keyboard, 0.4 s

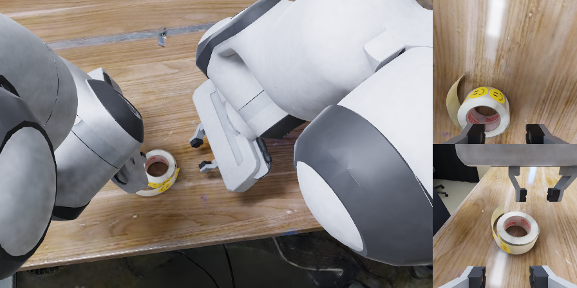R -26 807 391, -66 71 -23, -33 0 94, 38. L -140 796 399, 33 94 11, -32 0 95, 35. Camera 866, 0 89 45, 100 0 0

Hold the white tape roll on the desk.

R> d1 x1 L> f1 z2
